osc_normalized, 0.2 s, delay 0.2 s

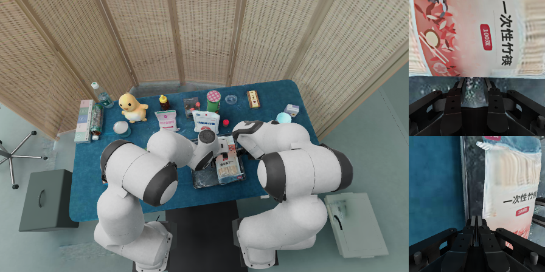R 389 -208 43, -4 37 -93, -10 92 37, 1. L 373 -60 28, 1 -10 -100, -99 -11 0, 28. Camera 12 -8 1170, 40 -1 -91, -4 -100 -1

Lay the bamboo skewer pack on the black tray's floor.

[0.006, -0.031, 0.007, 0.000, 0.000, 0.000, 1.00, -0.002, 0.023, 0.000, 0.000, 0.000, 0.000, 0.34]
